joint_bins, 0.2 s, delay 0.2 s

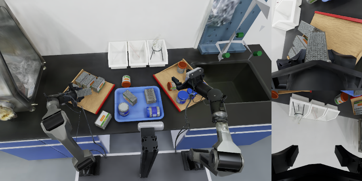R joints -9 68 -60 63 38 -71, 362 -228 347, 84 43 -32, -46 89 -1, 84. L joints 31 110 -67 -65 50 -12, 434 381 112, 63 -43 -64, -74 -11 -66, 45. Camera -174 33 1032, 55 -2 -83, -5 -100 -1

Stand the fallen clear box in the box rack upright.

128 128 128 128 128 128 255 130 128 131 120 128 109 85
